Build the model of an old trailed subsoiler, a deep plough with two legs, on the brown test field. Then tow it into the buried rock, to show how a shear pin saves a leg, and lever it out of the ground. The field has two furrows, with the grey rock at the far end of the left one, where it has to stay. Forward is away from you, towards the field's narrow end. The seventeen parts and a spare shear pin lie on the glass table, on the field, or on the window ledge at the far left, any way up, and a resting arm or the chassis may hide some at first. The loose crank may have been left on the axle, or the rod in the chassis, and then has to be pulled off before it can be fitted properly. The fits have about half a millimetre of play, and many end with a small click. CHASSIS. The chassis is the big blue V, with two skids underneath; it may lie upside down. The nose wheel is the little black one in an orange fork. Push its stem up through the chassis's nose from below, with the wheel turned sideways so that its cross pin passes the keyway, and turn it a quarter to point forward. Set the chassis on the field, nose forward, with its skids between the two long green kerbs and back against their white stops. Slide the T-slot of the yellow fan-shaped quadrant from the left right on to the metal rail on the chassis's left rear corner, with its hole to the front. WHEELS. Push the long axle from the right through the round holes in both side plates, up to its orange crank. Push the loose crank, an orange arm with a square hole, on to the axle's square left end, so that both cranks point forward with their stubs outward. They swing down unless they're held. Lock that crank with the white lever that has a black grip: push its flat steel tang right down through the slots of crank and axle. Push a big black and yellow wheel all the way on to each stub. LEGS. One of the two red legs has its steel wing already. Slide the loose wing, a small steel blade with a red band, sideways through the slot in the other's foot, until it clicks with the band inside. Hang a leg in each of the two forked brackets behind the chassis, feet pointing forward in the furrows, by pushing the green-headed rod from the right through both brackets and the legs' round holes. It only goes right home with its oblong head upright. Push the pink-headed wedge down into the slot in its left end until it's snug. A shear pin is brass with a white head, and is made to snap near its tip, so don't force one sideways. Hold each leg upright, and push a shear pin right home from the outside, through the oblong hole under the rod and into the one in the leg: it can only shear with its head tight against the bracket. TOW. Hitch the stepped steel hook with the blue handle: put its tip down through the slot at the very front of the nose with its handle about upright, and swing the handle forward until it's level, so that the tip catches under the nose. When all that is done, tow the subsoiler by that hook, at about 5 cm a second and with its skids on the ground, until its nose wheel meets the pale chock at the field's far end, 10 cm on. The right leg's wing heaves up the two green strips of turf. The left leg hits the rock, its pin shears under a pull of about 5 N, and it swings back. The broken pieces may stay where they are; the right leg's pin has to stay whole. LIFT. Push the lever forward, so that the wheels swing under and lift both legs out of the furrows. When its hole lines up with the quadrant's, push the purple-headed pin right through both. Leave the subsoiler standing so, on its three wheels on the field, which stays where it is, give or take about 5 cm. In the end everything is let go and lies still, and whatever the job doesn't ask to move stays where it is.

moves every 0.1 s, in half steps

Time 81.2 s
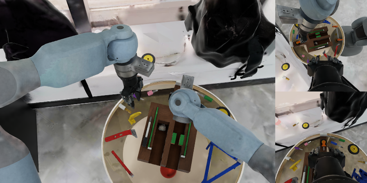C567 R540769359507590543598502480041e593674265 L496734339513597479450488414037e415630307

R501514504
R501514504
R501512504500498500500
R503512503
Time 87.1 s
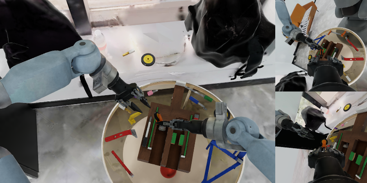C567 R516748325418552523556581518024e614664237 L505736334564571471423558472037e388659305

R487496501
R486500501501498504490e488482518
R486500501e483476524
R490500502501498502490 Le493518498
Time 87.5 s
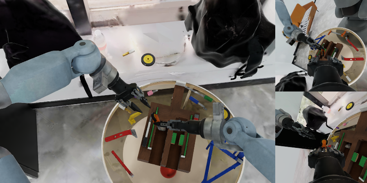C567 R513748324416550523554582519024e612661240 L505736334564571471423558472037e387660305

R494496502 Le493518498
R497498503
hold
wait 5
L504506499
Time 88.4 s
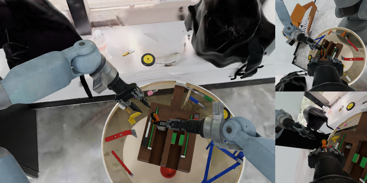C567 R513748325416549523554582519024e612661240 L505737334564571471423558472037e387662305

L507510497
L509510494
L512510491502502499500
L512512491e501520504
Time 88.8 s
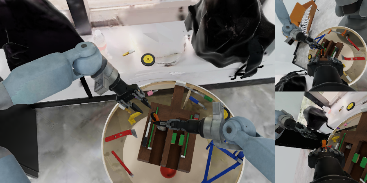C567 R513748325416549523554582519024e612661240 L507739334564571472423558472037e387663305

L513512489e502522506
L510508492
L508508493
L512508493
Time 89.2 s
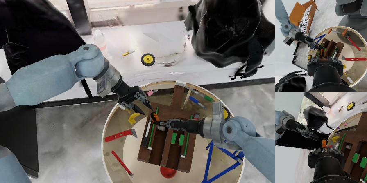C567 R513748325416549523554582519024e612661240 L508741333564571472424558472037e388666306

L513510490
L513510489
L512510491e502520506
L512510491e502522506
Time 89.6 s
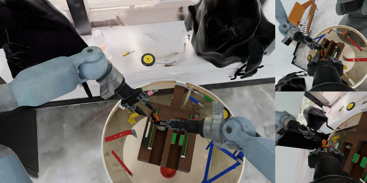C567 R513748325416549523554582519024e612661240 L510743332564571472423558473037e389667307

L513510490
L512510491
L513510489
L509506490
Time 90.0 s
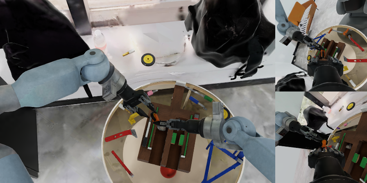C567 R513748325416549523554582519024e612661240 L512745332564571472423558472037e389669308

L510508492
L512510491
L512510491e504518505
L512510491e504520505
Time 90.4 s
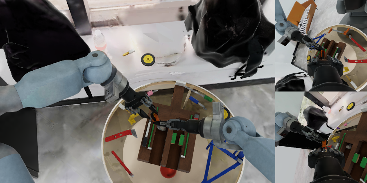C567 R513748325416549523554582519024e612661240 L513747331564571472423558472037e390671308

L512508491
L508504493
L506500493
L504498494
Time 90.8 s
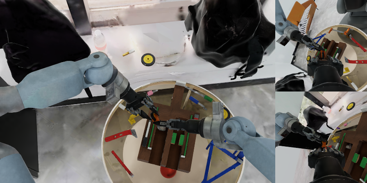C567 R513748325416549523554582519024e612661240 L514748330564571471423558472037e390672309

L504500494
hold
hold
hold
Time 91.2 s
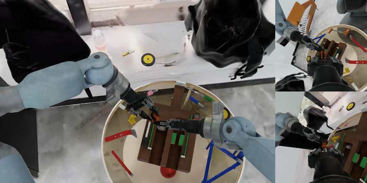C567 R513748325416549523554582519024e612661240 L515748330564571471423558473037e390672309

L502500499499502498463
L500500500499502498463
L499500503500500500475
L499500503500500500481
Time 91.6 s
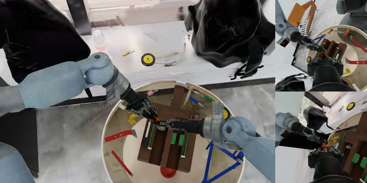C567 R512748325416549523554582519024e612661240 L515748330565570470424559473020e391672309

L499500503500500500481
L499500503500498500481
hold
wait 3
R500500500500500500514
